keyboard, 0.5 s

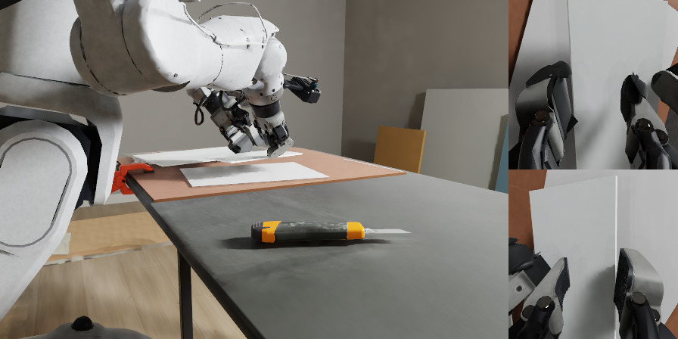R 44 121 927, 18 77 62, 53 46 -72, 39. L -5 123 987, 63 77 -2, 54 -45 -71, 39. Camera 189, 0 18 98, 100 1 0

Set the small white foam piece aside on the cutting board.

R> d5 s24 e3 x3 L> d6 s22 e2 x3
